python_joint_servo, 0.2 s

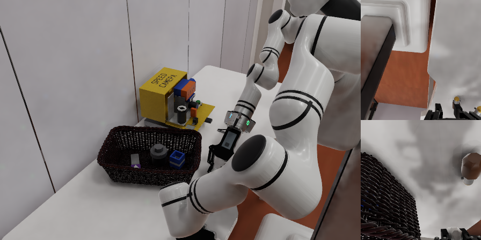R joints 53 110 11 80 21 -7 21, 203 162 74, 5 80 -60, -99 -3 -13, 22. L joints 1 -65 -44 -75 43 -60 -55, 142 218 75, 0 -77 -64, 100 6 -7, 25. Camera -50 783 731, 42 -70 -58, -86 -51 0
right.servo_j([0.919, 1.914, 0.200, 1.404, 0.360, -0.125, 0.370])
right.gripper.move(0.022)
left.servo_j([0.012, -1.131, -0.759, -1.315, 0.743, -1.056, -0.958])
left.gripper.move(0.025)

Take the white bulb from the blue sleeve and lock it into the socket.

right.servo_j([1.067, 1.833, 0.207, 1.577, 0.374, -0.284, 0.370])
right.gripper.move(0.000)
left.servo_j([0.192, -1.097, -0.766, -1.527, 0.769, -0.798, -0.987])
